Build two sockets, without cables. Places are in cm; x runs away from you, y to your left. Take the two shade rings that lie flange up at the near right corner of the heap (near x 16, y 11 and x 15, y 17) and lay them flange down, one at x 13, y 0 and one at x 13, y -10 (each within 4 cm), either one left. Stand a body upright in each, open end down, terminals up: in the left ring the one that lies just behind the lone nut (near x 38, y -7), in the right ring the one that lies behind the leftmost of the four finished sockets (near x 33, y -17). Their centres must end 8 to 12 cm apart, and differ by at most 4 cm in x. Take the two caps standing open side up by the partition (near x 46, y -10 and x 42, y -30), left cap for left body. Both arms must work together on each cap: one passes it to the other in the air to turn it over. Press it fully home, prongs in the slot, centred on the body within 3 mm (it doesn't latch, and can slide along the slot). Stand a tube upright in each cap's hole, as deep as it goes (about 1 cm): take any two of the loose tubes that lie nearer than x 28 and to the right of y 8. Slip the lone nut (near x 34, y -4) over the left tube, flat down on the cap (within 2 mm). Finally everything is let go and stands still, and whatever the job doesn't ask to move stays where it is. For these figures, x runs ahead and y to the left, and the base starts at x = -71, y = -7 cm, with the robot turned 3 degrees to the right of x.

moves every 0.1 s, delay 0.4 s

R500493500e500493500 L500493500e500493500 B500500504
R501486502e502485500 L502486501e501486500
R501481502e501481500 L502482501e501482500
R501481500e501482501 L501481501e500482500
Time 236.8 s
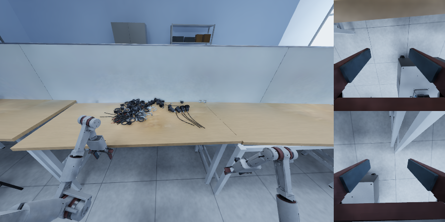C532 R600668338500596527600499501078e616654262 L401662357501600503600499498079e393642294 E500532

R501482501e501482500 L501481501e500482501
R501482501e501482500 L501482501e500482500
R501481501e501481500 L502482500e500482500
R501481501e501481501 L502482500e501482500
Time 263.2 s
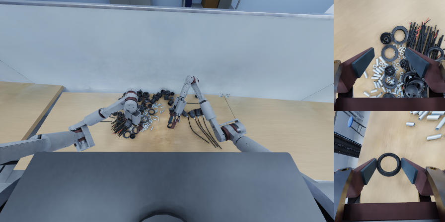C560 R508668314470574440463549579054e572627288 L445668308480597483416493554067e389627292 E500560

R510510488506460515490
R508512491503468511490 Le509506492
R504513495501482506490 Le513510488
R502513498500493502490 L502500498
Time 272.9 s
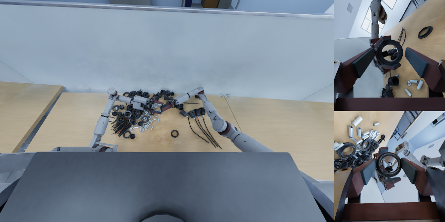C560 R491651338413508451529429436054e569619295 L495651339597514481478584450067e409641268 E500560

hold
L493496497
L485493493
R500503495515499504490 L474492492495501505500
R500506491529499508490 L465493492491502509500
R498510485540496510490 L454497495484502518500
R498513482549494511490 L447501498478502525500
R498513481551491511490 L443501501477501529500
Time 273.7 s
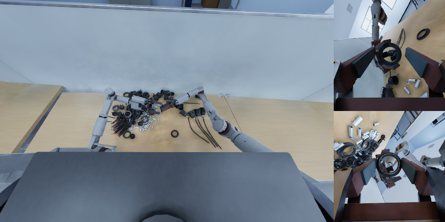C560 R491651339413510452530433432054e568620294 L491649337597515480477583449067e406641267 E500560

R498513480550489511490 L441502502477499532500
R498512481549486510490e508521469 L444502502480497532500
R498513481549485508490e514520469 L449502502482495530500
R500515481550482507490 L463501502488496521500
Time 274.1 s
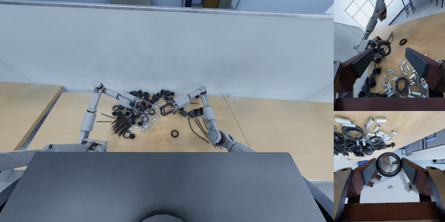C560 R491655334413525457543493410054e563628282 L471648335589535471455555430067e393637274 E500560

R500513480549480506490 L476500502493497514500
R500512481547477505490 L489500501497498507500
R500513481546475504490 L498500500
R500513482546474503490
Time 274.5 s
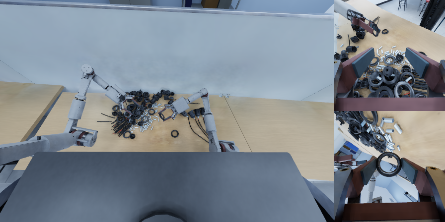C560 R490660326417543465555561443054e565636269 L449649335569560460445509417067e382629285 E500560

R500513481545472501490e529510484
R500513481543470500490e530508490
R501513482542468499490
R500513482541466497490
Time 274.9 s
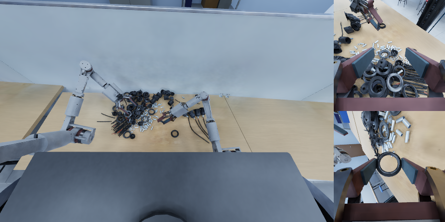C560 R490665319423559474555581519054e572641260 L445649335565564459446500416067e380626288 E500560

R501513482540465496490
R501513485532470496490
R501514488524476495490
R501514494514486497490
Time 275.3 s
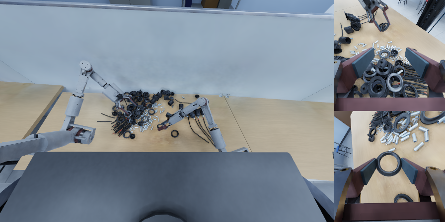C560 R489670312433572484528545585054e583645255 L445649335565564459446500416067e380626288 E500560

R501514497505494499490
R501511499
R500507499
R500503499
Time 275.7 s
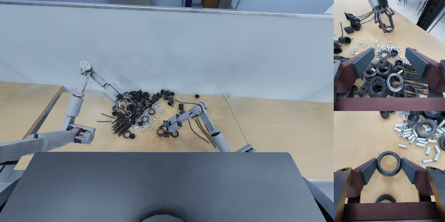C560 R489676306442581492491503600054e592645256 L445649335565564459446500416067e380626288 E500560

hold
hold
hold
R500499500500500500517
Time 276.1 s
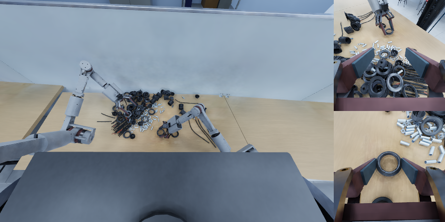C560 R489679306443582493488500599054e593646255 L445649335565564459446500416067e380626288 E500560

R500499500500500500517
R500500500500500500515
R500500500500500500505
hold
